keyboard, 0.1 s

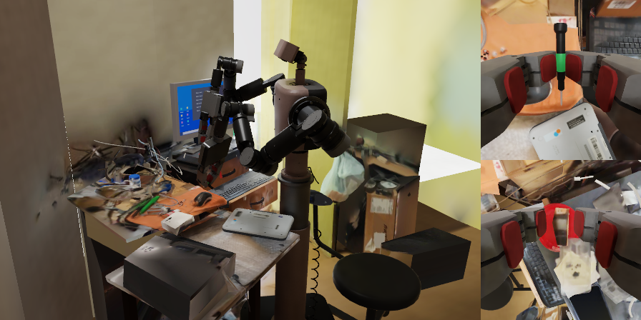R -181 675 2084, -20 97 -12, -51 1 86, 46. L -154 769 1795, -23 91 35, 68 -11 72, 13. Camera 919, 0 34 94, 100 0 0

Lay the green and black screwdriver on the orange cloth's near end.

R> x1 L> f1 w2 x1
